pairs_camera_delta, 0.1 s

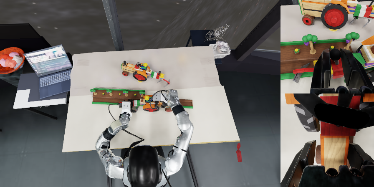R 149 65 973, -20 35 92, 6 -93 37, 47. L -65 49 945, 18 -71 68, 98 14 -11, 17. Camera 1031, -2 -37 -93

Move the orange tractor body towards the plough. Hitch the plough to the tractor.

R: position x=+0 y=-6 z=-11 rotation rx=+0.6 ry=-0.6 rz=-0.2 grip=+1 | L: grip=-15
